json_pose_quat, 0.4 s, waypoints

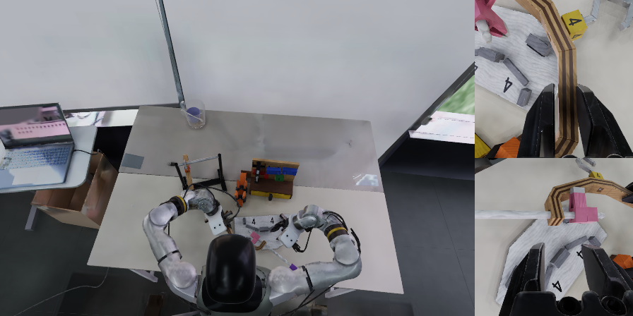R 192 -143 140, -13 58 -81, 59 70 41, 28. L 223 33 85, -30 -48 -83, -42 84 -33, 14. Camera -90 -17 1136, 51 2 -86, 4 -100 0
{"right": {"position": [0.192, -0.143, 0.140], "rotation": [0.152, -0.281, -0.908, -0.270], "gripper": 0.028}, "left": {"position": [0.223, 0.033, 0.085], "rotation": [0.199, 0.178, -0.939, 0.216], "gripper": 0.014}}

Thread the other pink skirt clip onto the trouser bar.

{"right": {"position": [0.194, -0.148, 0.143], "rotation": [0.087, -0.236, -0.900, -0.357], "gripper": 0.042}, "left": {"position": [0.210, 0.095, 0.100], "rotation": [0.191, 0.241, -0.924, 0.229], "gripper": 0.000}}
